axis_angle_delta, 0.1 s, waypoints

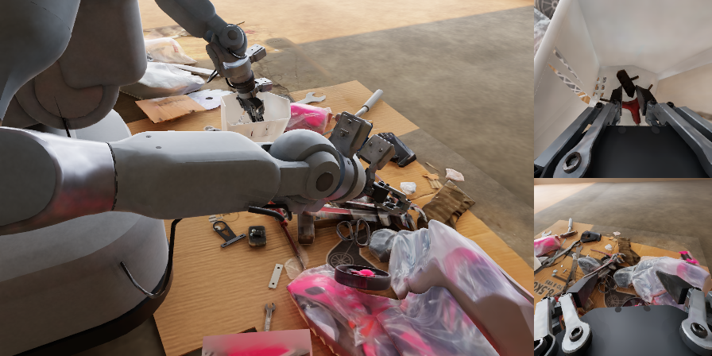R 417 -326 220, 78 24 -59, 28 -96 -2, 101. L 440 274 47, 32 7 -95, 23 -97 0, 23. Camera -64 -801 718, 36 72 -59, 90 -44 1

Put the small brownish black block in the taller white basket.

left position: 0.0 0.0 -0.5; rotation: 0.48 0.76 0.45 0.1; gripper: 0.0
